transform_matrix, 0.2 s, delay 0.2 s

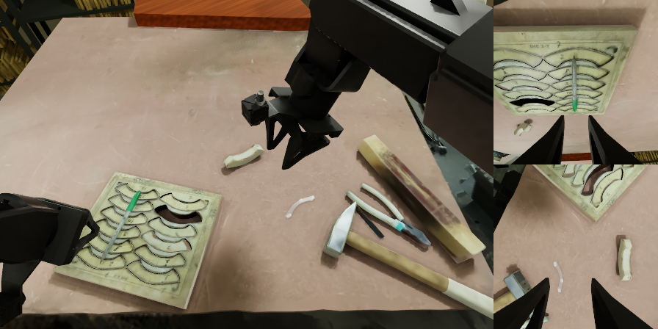R 540 -64 159, -18 33 -93, 88 47 -1, 43. L 433 237 109, 36 -8 -93, 25 97 1, 25. Camera 275 -7 500, 58 -1 -81, -1 -100 0
right matrix: -0.431 0.884 -0.180 0.540 0.822 0.467 0.327 -0.064 0.373 -0.007 -0.928 0.159; gripper: 0.043
left matrix: -0.901 0.250 0.356 0.433 0.236 0.968 -0.082 0.237 -0.365 0.010 -0.931 0.109; gripper: 0.025

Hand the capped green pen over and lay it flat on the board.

right gripper: 0.044
left matrix: -0.900 0.249 0.358 0.432 0.230 0.969 -0.094 0.237 -0.370 -0.003 -0.929 0.116; gripper: 0.026
